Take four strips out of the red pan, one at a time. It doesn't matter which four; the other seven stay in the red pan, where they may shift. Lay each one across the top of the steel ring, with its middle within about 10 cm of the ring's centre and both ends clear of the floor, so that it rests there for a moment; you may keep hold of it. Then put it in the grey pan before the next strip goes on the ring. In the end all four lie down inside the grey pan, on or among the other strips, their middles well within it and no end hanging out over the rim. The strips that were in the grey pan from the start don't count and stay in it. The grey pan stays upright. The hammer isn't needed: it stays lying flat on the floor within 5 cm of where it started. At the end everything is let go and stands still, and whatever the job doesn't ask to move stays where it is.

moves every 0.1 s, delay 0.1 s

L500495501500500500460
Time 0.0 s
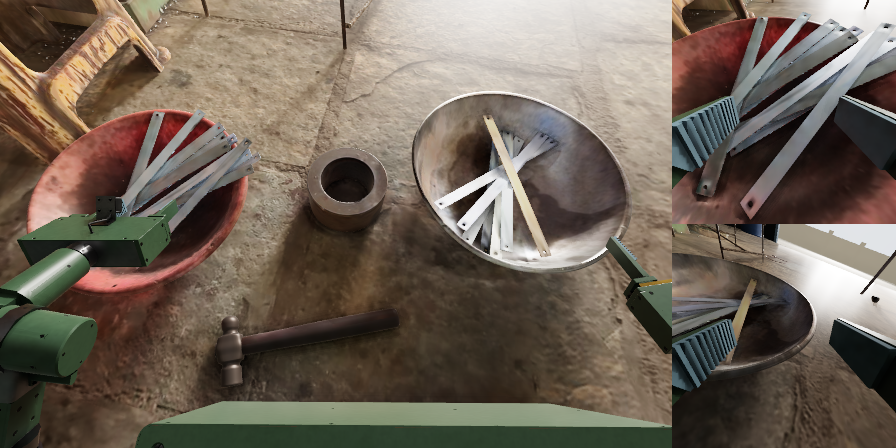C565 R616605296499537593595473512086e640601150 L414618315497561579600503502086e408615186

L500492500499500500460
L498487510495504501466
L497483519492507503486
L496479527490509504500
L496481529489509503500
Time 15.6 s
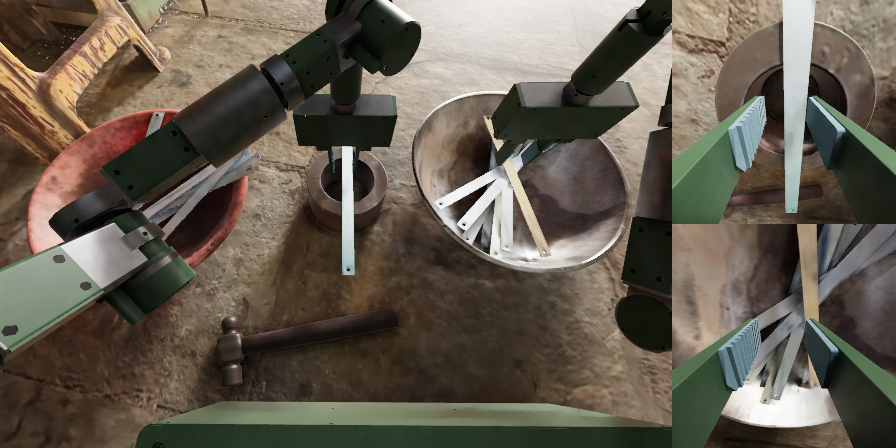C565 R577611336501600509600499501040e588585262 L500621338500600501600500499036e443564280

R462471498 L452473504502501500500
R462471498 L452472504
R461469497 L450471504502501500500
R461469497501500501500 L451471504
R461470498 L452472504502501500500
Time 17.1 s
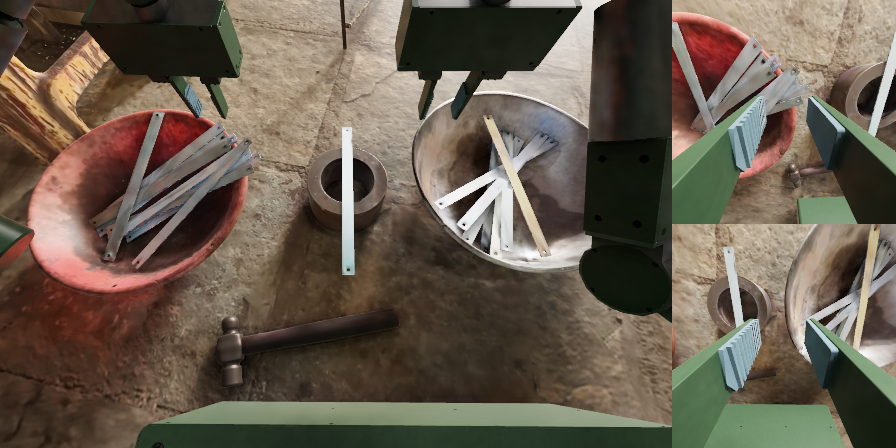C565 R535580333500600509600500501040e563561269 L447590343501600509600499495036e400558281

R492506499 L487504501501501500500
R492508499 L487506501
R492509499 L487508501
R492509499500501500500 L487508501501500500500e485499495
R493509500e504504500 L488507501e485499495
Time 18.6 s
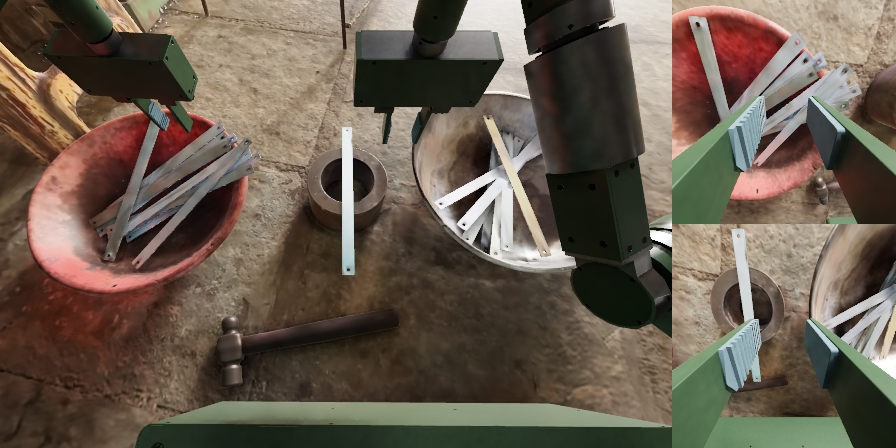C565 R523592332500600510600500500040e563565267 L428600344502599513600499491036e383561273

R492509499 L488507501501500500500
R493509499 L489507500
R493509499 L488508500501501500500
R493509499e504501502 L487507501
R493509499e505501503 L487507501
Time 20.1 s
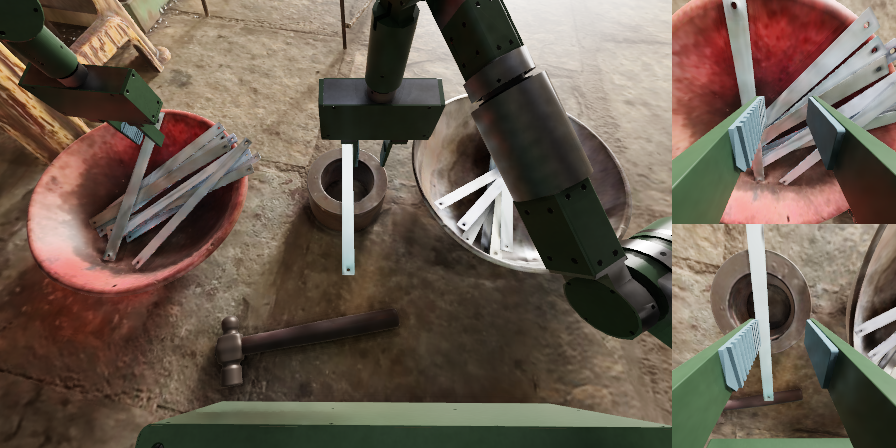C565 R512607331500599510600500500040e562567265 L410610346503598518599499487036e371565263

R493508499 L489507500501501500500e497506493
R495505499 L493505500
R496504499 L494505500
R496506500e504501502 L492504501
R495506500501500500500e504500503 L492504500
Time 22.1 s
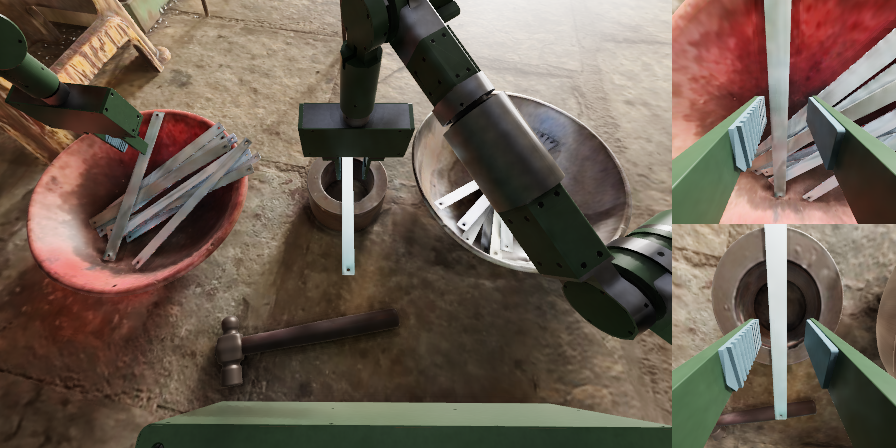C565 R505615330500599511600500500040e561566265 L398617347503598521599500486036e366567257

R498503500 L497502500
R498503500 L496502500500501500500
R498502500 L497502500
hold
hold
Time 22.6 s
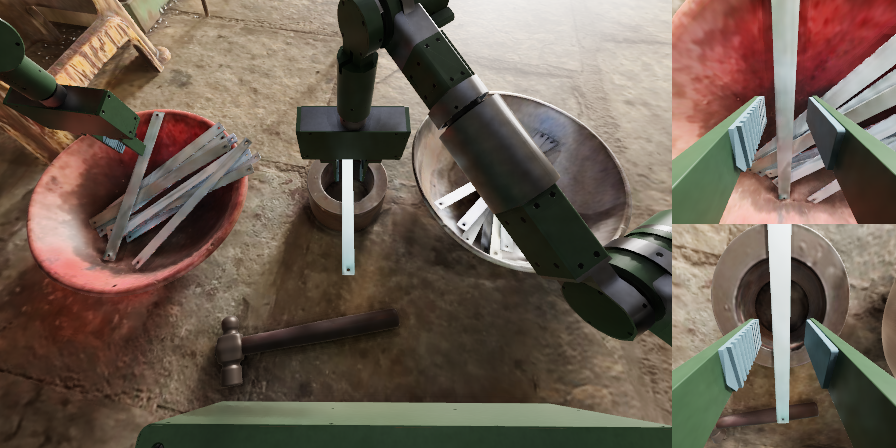C565 R504617330500599511600500500040e561566265 L396618347503598521599500485036e366567256

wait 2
R500503500 L500504500
R500507500 L500508500
R499510500 L499511500501501499500
R499512500 L499513500
R499513500 L499514500
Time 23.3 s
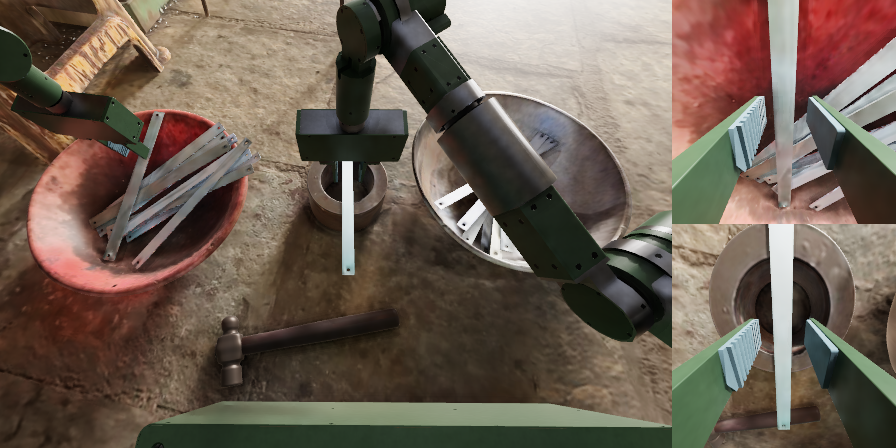C565 R504619331500599512600500500040e561567265 L397622347504598521599499484036e366569255

R499513500 L500514500
R500512500 L500513500
R500512500 L500512500
R500509500 L500508500
R500506500 L500506499
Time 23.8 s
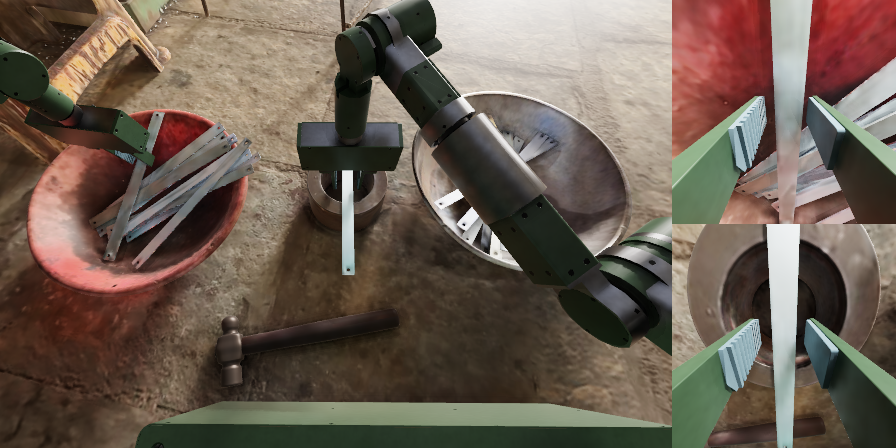C565 R504625331500599511600500500040e561568264 L396628347504598522599499484036e366571254

R500503500500500500460 L500503500500500500464
R500501499500500500460 L500501500500500500464
R500500499500500500476 L500500500500500500478
R501500500500500500480 L500500500500500500478
R500501500500500500480 L500500500500500500478
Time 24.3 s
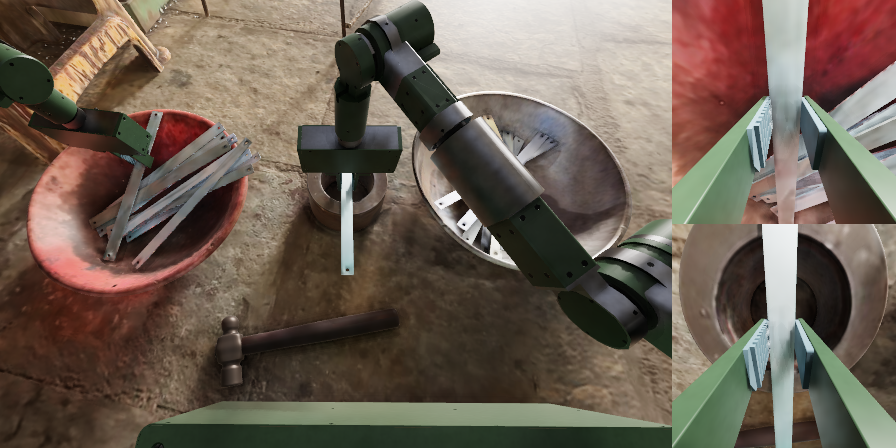C565 R504626331500599512600500500021e561568264 L396629347504598521599499485023e366571254

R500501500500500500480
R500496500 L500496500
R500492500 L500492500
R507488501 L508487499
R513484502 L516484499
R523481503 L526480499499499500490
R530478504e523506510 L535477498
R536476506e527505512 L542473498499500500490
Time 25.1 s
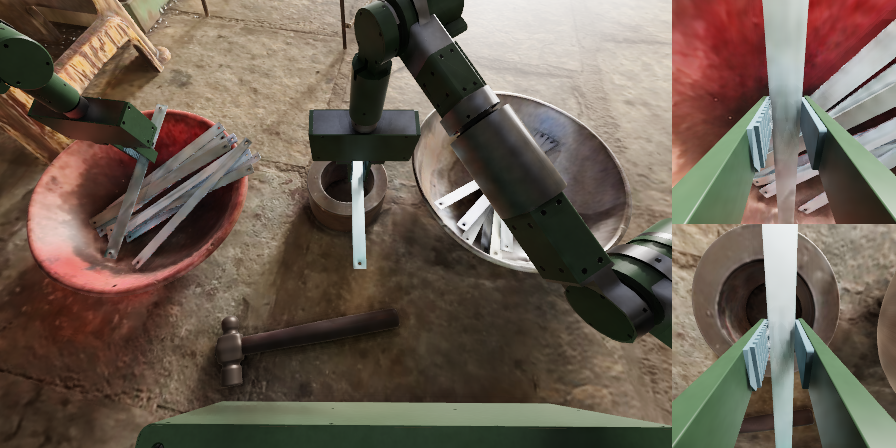C565 R508619332500599512600500500021e564569265 L402623346504598520599499485023e368570256

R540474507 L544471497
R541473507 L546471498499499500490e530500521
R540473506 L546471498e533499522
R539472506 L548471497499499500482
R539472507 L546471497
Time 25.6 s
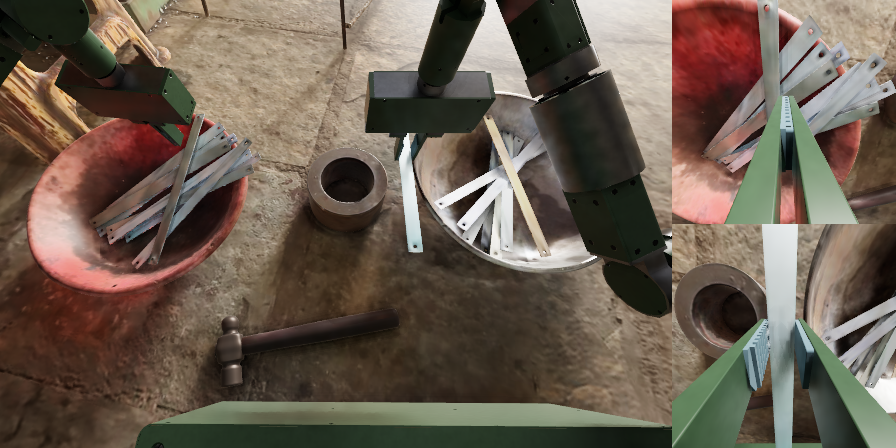C565 R530604335500599512600500500021e578572271 L427607344504598518599499487000e382569267

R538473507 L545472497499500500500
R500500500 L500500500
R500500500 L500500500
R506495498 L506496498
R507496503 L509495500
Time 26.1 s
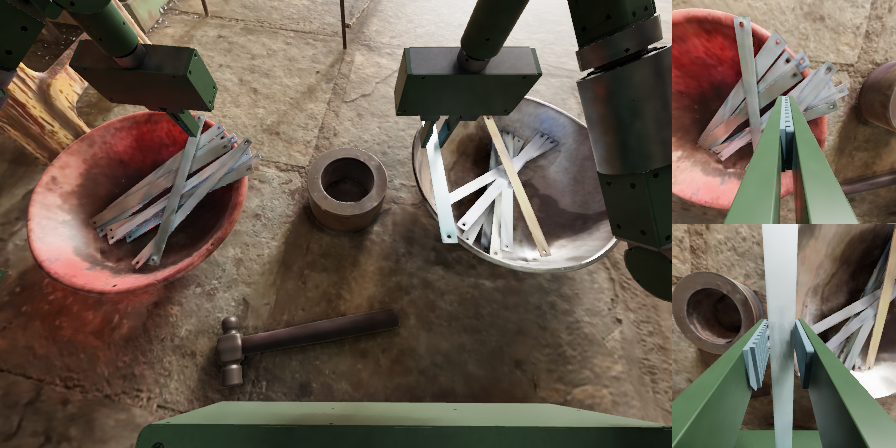C565 R540598336500599511600500500021e583571273 L438600343503599517599499487000e389567273

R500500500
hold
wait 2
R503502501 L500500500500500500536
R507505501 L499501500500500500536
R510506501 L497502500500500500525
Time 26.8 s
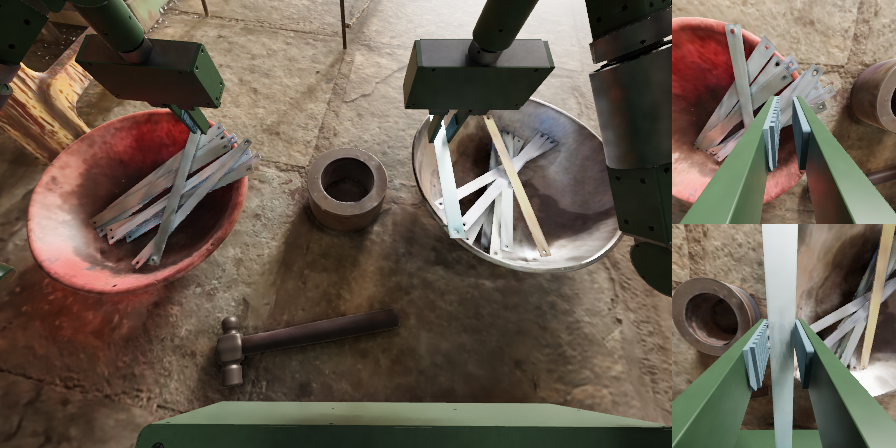C565 R541597336500599511600500499021e585570274 L439600343503599517599499486011e391566274

R512508502 L496503500500500499505
R512508502 L496504500
R511508502 L496504500
R511508502 L496504500499500499500
R512508502e502507495 L496504500
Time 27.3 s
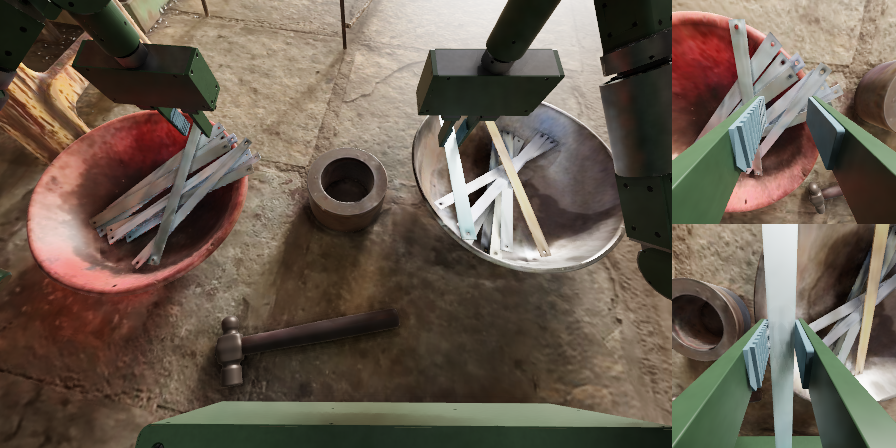C565 R547601337500599511600500500021e589573273 L437601343504599517599498487036e389567272

R512507501e501507494 L496504500
R512508501 L496503501500500499500
R512508502 L496503501
R512508502 L496504500
R511508501 L496504499500500499500
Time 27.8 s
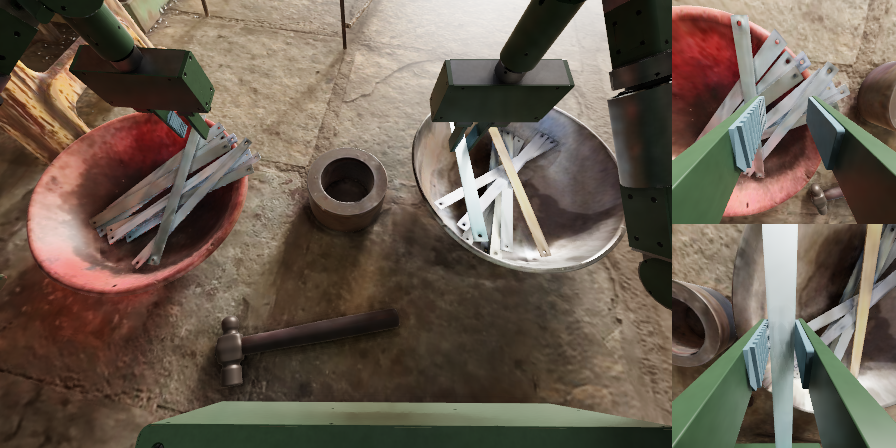C565 R553605338501599511600499500021e592577271 L435603344505599516599497487036e388568271

R512508502 L496504500
R512508502500499500490 L496504500499500499500
R512508502e502505496 L496504500
R512508502e501505496 L496504500500500499500
R511508501 L496504500
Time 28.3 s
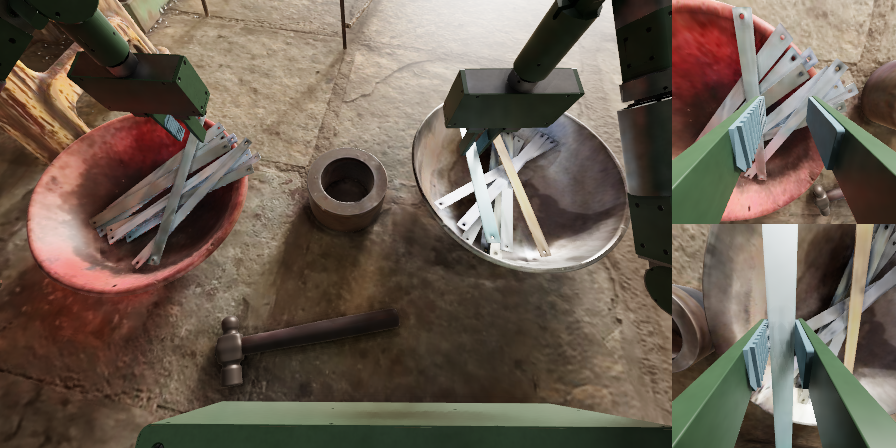C565 R560609339500599511600499501021e596580270 L433605344507599516599495487036e386569270

R511507501 L496504500500501499500
R512507502 L496504500
R512508502 L496504500499500499500
R512508502 L496504500
R512508502 L496503500
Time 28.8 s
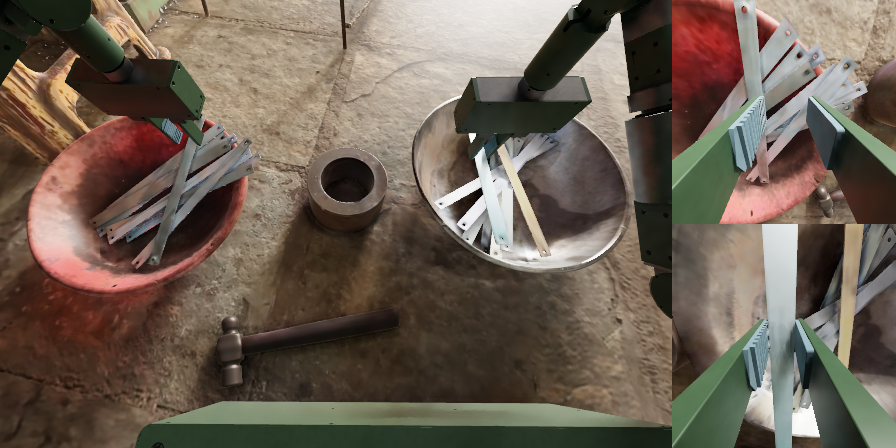C565 R565613340500599511600499501021e599582268 L431607344509598515599493487036e384569268

R511508501 L496503500500500499500
R511508501 L496504500
R512508502 L496504500500500499500
R512508502 L496504500
R511508502 L496504500499500499500
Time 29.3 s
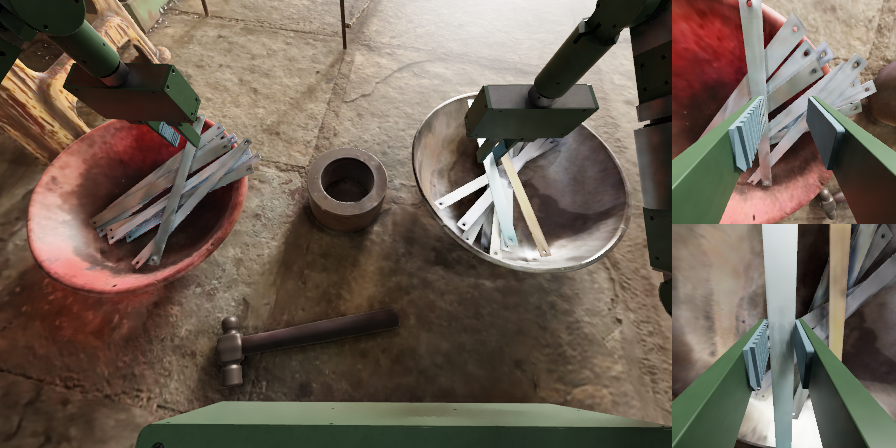C565 R571616341500599512600500501021e603584267 L429609344510598515599492487036e383570267

R511508502 L496504500
R512508501e502504497 L496503500500500499500
R512508501e501504496 L496504500
R511509501 L496504500500501499500
R510509502 L496504500
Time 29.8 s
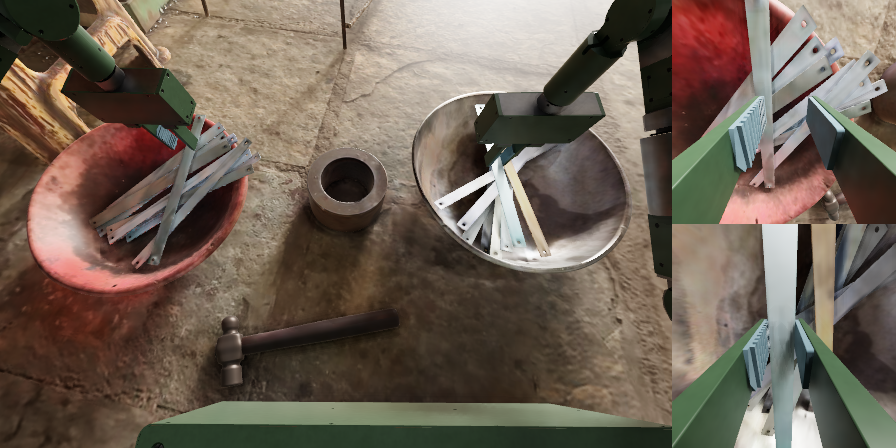C565 R577621342500599512600500501021e605586265 L426611344512598514599490486036e381571266

R511509502 L496504500499500499500
R507505501 L498502500
R505505500 L498502500
R505507500 L497503500
R504506501 L497502500500500499500
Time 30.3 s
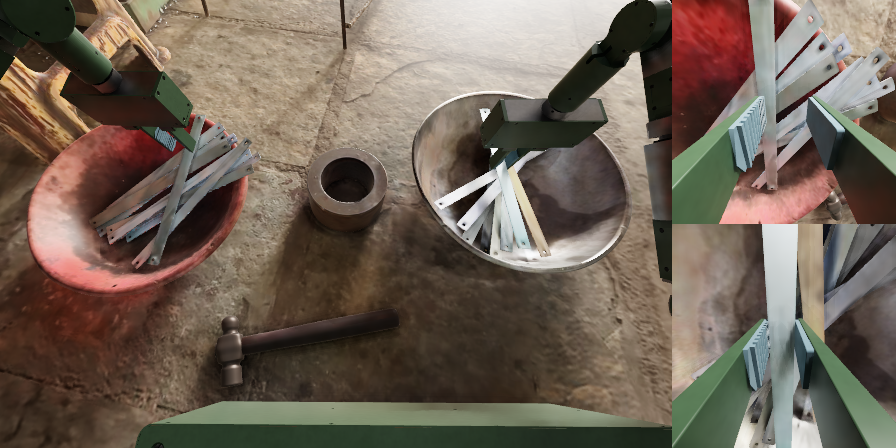C565 R581625343500599511600500501021e608588264 L425613344513598513598489486036e380571265

R502505500 L497502500
R501505500 L496503500
R501503500499500499519 L496504500500500499500
R501500500499500499519 L496504500
R500500500500500500515 L496504500
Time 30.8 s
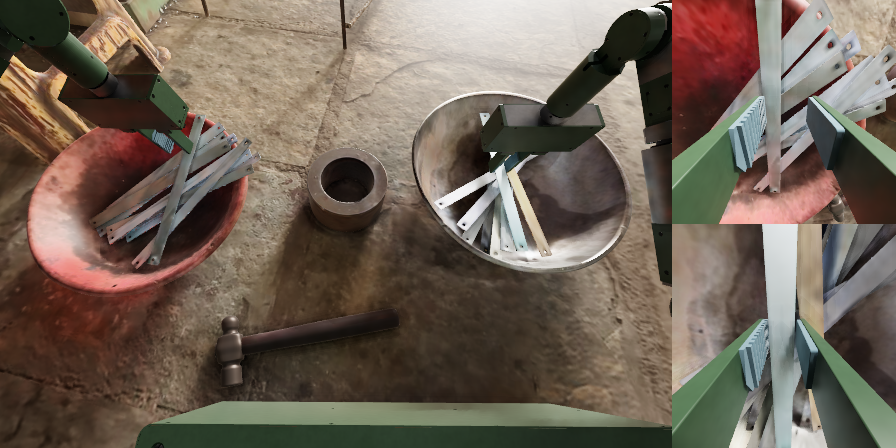C565 R582627343500599511600500501032e608588263 L423614344514598514598487486036e379571264

L497504500499500499500
R500498500 L497504500
R500495500 L497503500
R500495500 L497502500500501499500
R500496500 L498501500
